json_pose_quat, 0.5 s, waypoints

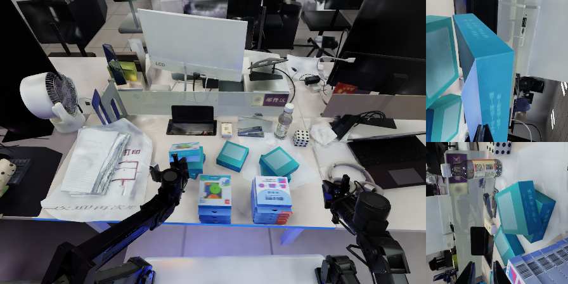R 231 -289 228, 90 8 -42, -42 -3 -91, 14. L 362 176 192, 96 -10 -28, 28 3 96, 2. Camera -99 62 858, 63 1 -77, -1 -100 -2
{"right": {"position": [0.231, -0.289, 0.228], "rotation": [0.399, -0.618, 0.572, -0.363], "gripper": 0.014}, "left": {"position": [0.362, 0.176, 0.192], "rotation": [0.457, 0.578, 0.551, 0.391], "gripper": 0.002}}

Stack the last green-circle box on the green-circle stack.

{"right": {"rotation": [0.399, -0.619, 0.572, -0.362], "gripper": 0.015}, "left": {"position": [0.362, 0.175, 0.194], "rotation": [0.458, 0.581, 0.549, 0.390], "gripper": 0.000}}
